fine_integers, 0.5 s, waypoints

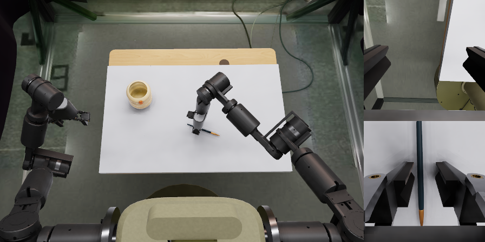R 442 -66 14, 0 -1 -100, 93 -37 0, 26. L 408 419 167, -2 -2 -100, 5 -100 2, 78. Camera 43 23 1290, 32 -1 -95, -1 -100 1
44232,-6553,1440,25900,17620,-123,2587,40840,41905,16707,31184,739,-322,7760

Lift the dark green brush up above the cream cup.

44232,-6553,1640,25920,17596,-163,0,40853,41924,16714,31181,759,-315,7760
